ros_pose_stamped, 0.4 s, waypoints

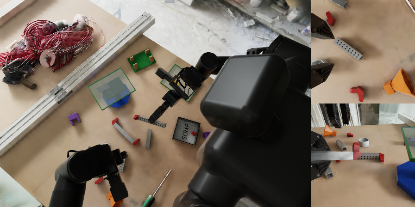R 254 57 94, 13 83 -54, -4 -54 -84, 18. L 268 282 100, 6 -1 -100, 48 88 2, 49. Camera 137 185 964, 17 -22 -96, -79 -62 0
right_pose: {position: {x: 0.2543, y: 0.0572, z: 0.0945}, orientation: {x: -0.877, y: 0.047, z: -0.046, w: 0.476}}
right_gripper: {position: 0.0179}
left_pose: {position: {x: 0.2681, y: 0.2822, z: 0.1004}, orientation: {x: 0.248, y: 0.968, z: 0.002, w: 0.031}}
left_gripper: {position: 0.0486}

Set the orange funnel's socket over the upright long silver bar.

right_pose: {position: {x: 0.2564, y: 0.0509, z: 0.0969}, orientation: {x: -0.851, y: 0.171, z: 0.050, w: 0.494}}
right_gripper: {position: 0.0000}
left_pose: {position: {x: 0.2564, y: 0.3239, z: 0.0914}, orientation: {x: 0.180, y: 0.984, z: 0.003, w: -0.019}}
left_gripper: {position: 0.0503}
